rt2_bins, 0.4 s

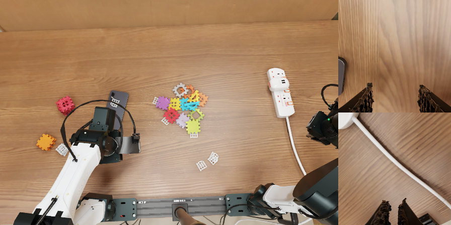R 202 -427 144, -1 1 -100, -67 -75 0, 6. L 200 218 74, 11 -3 -99, -99 -6 -11, 41. Camera 33 32 908, 33 0 -94, -4 -100 -1

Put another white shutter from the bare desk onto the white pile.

0 128 128 128 128 128 128 240 121 84 128 128 129 79 137
